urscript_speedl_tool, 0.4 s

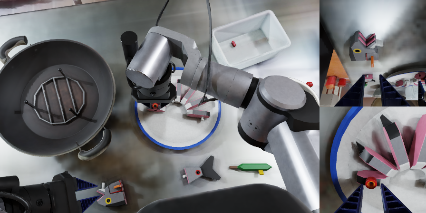R -13 788 257, 0 100 0, 100 0 0, 29. L -173 745 2, 52 84 15, -27 -1 96, 25. Camera 838, 0 95 31, 100 0 0

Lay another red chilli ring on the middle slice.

speedl(in_tool([-0.005, 0.012, -0.104, 0.00, -0.09, 0.06]), a=5) # right
rq_move(181) # right
speedl(in_tool([0.000, 0.000, 0.000, 0.00, 0.00, 0.00]), a=5) # left
rq_move(190) # left
